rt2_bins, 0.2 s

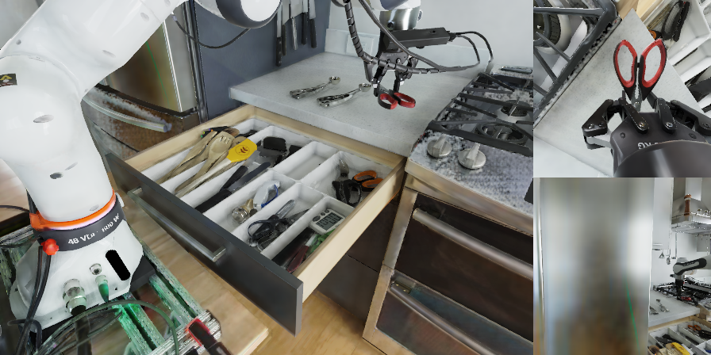R 785 -122 75, 6 -1 -100, -78 63 -5, 51. Camera -57 -524 409, 55 60 -58, 72 -69 -2

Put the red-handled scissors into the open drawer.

0 126 128 128 128 128 129 222
